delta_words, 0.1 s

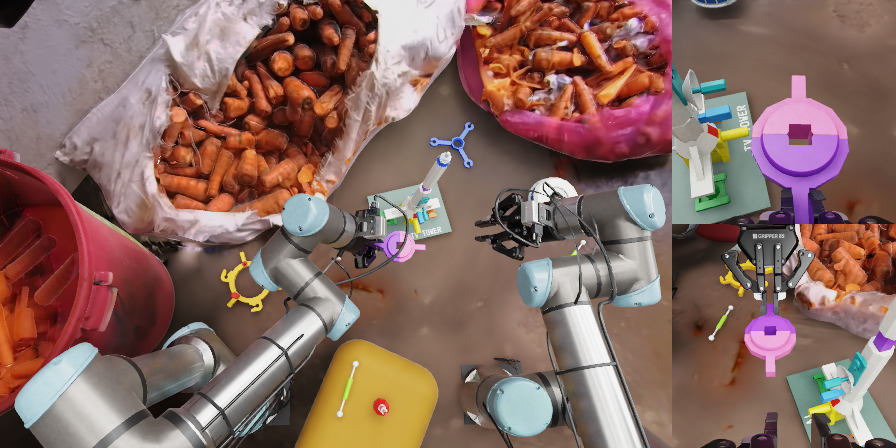R 311 971 221, -62 79 5, 7 0 100, 26. L 96 1072 211, 50 87 -2, -3 0 -100, 13. Camera 1265, 0 97 24, 100 0 0

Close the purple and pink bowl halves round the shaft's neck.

R right 0 tipaway 0 open 1 L right 73 up 60 away 19 cw 3 close 12
